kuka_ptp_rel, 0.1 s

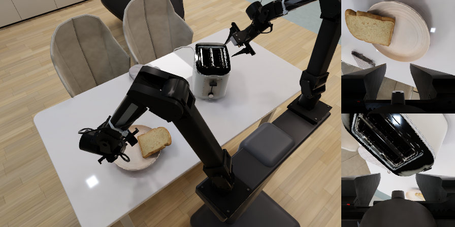R joints -13 98 59 -25 -33 -98, 391 -246 268, 45 45 -77, -88 9 -46, 62. L joints 35 120 62 -22 38 35, 351 385 157, 42 -37 -83, 13 93 -35, 47. Camera -118 551 911, 48 -41 -77, -65 -76 -1

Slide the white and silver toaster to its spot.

R: PTP_REL {A1 1.04, A2 2.55, A3 3.81, A4 -3.16, A5 2.17, A6 -2.88}
R: GRIP(57.0)
L: PTP_REL {A1 -0.02, A2 4.00, A3 5.39, A4 -4.34, A5 -0.76, A6 1.33}
L: GRIP(41.8)
